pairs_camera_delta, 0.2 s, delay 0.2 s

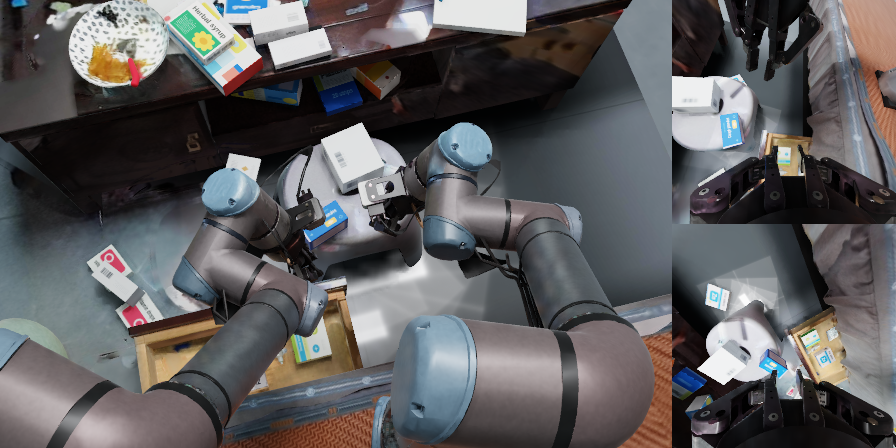R 79 -16 1257, -38 31 87, -27 86 -43, 33. L -44 77 1237, 37 40 84, 29 81 -52, 32. Camera 1695, 0 -32 -95

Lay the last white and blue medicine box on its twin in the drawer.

R: position x=+48 y=-113 z=+111 rotation rx=-0.1 ry=+3.6 rz=+4.6 grip=-1 | L: position x=+0 y=+0 z=+0 grip=-1
